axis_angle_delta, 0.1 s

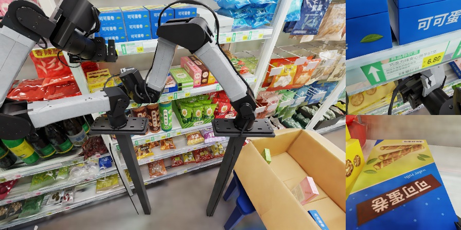R 231 251 30, 82 51 -26, 53 -85 0, 79. L 110 275 223, 84 2 -54, 3 -100 1, 98. Camera -426 0 419, 76 4 -65, 4 -100 -2

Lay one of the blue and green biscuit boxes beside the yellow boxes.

right position: 0.2 0.3 -1.2; rotation: -0.60 0.63 -0.49 1.4; gripper: 7.3
left position: 0.0 0.0 0.0
